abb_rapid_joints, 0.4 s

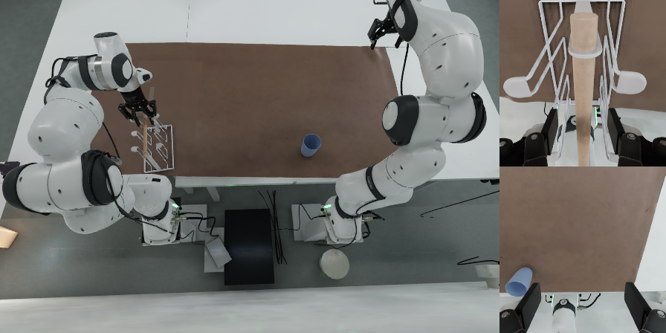R joints -5 -1 -4 -86 -5 77 -7, 502 -488 372, -17 -5 -98, 2 -100 5, 88. L joints -2 -30 3 -143 0 95 -4, 300 441 179, -33 -4 -94, 13 -99 0, 53. Camera -239 26 1065, 36 -1 -93, -1 -100 1
T_ROB_R: MoveAbsJ [-4.7,-1.1,-3.6,-86.1,-4.6,77.3,-7.4], vmax, fine, tool0;
T_ROB_R: g_MoveTo 87.8;
T_ROB_L: MoveAbsJ [-2.2,-29.9,3.0,-142.7,-0.4,95.5,-3.6], vmax, fine, tool0;
T_ROB_L: g_MoveTo 52.8;

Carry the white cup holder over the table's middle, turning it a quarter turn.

T_ROB_L: MoveAbsJ [-2.2,-29.7,3.0,-142.7,-0.4,95.6,-3.6], vmax, fine, tool0;
T_ROB_L: g_MoveTo 48.6;
